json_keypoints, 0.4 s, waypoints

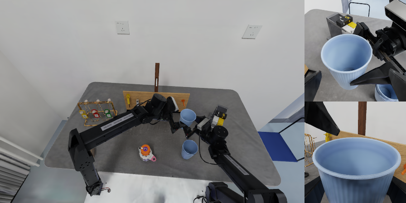R 329 -164 230, 73 68 -8, 68 -73 0, 73. L 298 -118 284, 26 -82 -50, -95 -30 0, 90. Camera -101 2 845, 67 4 -75, 7 -100 1
{"right": {"points": [241.5, -246.0, 239.9, 297.1, -130.3, 230.5, 360.8, -198.6, 230.4]}, "left": {"points": [266.7, -19.2, 344.0, 245.4, -134.7, 283.5, 350.5, -101.6, 283.9]}}

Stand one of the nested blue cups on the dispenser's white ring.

{"right": {"points": [227.2, -363.4, 283.3, 320.2, -277.9, 271.7, 353.1, -353.1, 271.9]}, "left": {"points": [208.8, -30.7, 229.1, 161.9, -138.7, 169.2, 272.0, -130.2, 169.5]}}
